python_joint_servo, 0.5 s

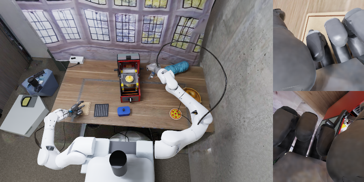R joints 5 -62 -57 -116 -22 -19 45, 633 -146 304, 14 2 -99, -98 -11 -14, 66, tips -53 -127 238, -51 -207 239, -15 -137 142, 7 -135 145, 23 -142 130. L joints 79 50 -23 -94 -99 55 26, 454 423 58, 71 -69 -17, -12 12 -99, 53, tips -42 133 233, -41 197 234, -12 139 145, 10 140 147, 28 145 133. Camera -161 -49 1350, 52 0 -86, 4 -100 2
right.servo_j([0.080, -1.076, -0.989, -2.023, -0.376, -0.338, 0.786])
right.gripper.move(0.066)
right.move_thumb(-0.053, -0.127, 0.238)
right.move_index(-0.051, -0.207, 0.239)
right.move_middle(-0.015, -0.137, 0.142)
right.move_ring(0.007, -0.135, 0.145)
right.move_little(0.023, -0.142, 0.130)
left.servo_j([1.375, 0.870, -0.409, -1.641, -1.726, 0.967, 0.458])
left.gripper.move(0.053)
left.move_thumb(-0.042, 0.133, 0.233)
left.move_index(-0.041, 0.197, 0.234)
left.move_middle(-0.012, 0.139, 0.145)
left.move_ring(0.010, 0.140, 0.147)
left.move_little(0.028, 0.145, 0.133)

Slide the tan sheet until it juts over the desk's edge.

right.gripper.move(0.070)
right.move_thumb(-0.053, -0.128, 0.238)
left.servo_j([1.365, 0.871, -0.400, -1.633, -1.719, 0.963, 0.450])
left.gripper.move(0.056)
